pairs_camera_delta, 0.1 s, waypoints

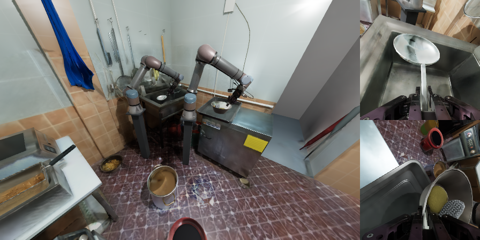R 493 -151 1106, -54 79 28, -77 -34 -54, 10. L -180 -376 1606, -58 79 18, -71 -60 37, 17. Camera 600, 1 -84 -54

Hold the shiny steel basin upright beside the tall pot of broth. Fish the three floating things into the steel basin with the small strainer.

R: position x=+22 y=-42 z=+92 rotation rx=+0.1 ry=-1.2 rz=-0.6 grip=-10 | L: position x=-10 y=+89 z=+91 rotation rx=-1.3 ry=-1.8 rz=-0.3 grip=-17
